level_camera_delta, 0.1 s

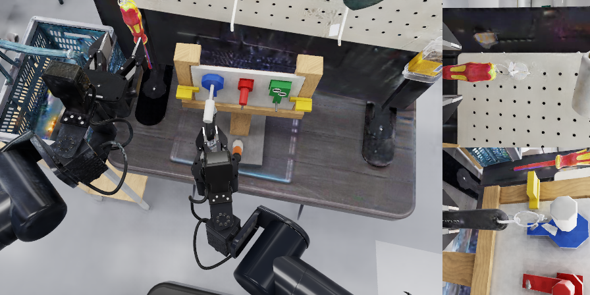R -21 689 266, -12 29 95, 99 1 13, 18. L -163 520 365, 20 6 98, 98 -3 -20, 51. Camera 857, 0 94 33, 100 0 0

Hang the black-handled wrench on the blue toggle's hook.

R501499504500500500487 L500500500500500500499
